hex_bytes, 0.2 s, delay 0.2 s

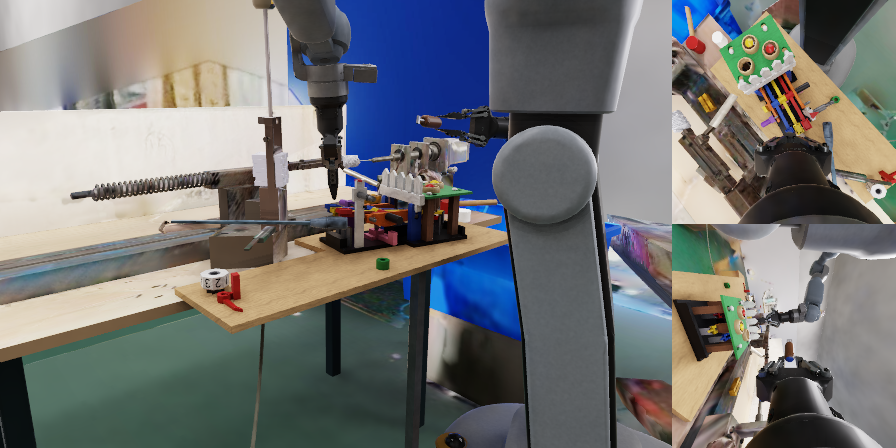R 231 67 1171, -97 -9 -24, 7 -99 10, 25. L -4 193 994, 5 99 10, -3 10 -99, 0. Camera 307, 0 25 97, 100 0 0

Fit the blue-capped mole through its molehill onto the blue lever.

80782E83381E9366A9FFF800800800800800800FFF
